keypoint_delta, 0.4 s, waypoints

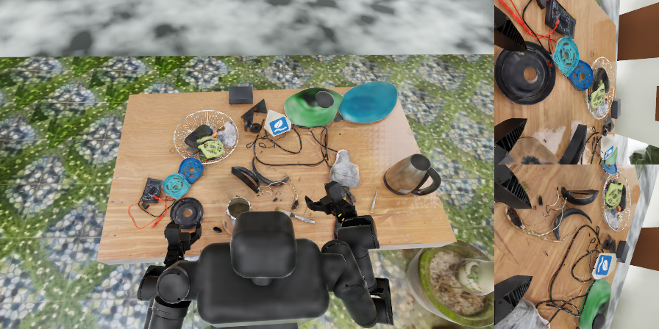R 295 1092 467, -37 61 70, 85 -8 52, 94. L -247 1146 348, 3 52 85, 100 -3 -2, 94. Camera 1253, 1 88 48, 100 -1 0

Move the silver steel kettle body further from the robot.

R422462498490517442443501495 L456486538468552464509550451
